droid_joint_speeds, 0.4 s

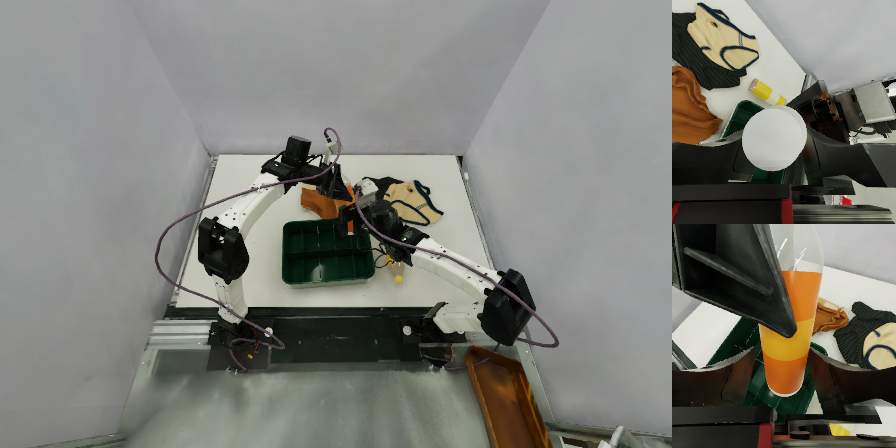R joints 42 74 52 -1 5 12, 309 -33 214, 75 56 -36, 54 -82 -15, 80. L joints -25 110 102 -32 55 -11, 353 -29 264, 3 -93 -36, -71 -28 65, 57. Camera -169 10 943, 52 -1 -85, -1 -100 0

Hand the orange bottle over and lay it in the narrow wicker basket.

[-0.01, 0.01, -0.01, -0.01, 0.01, -0.01, 0.58, 0.00, 0.00, 0.00, -0.01, -0.01, 0.00, 0.58]
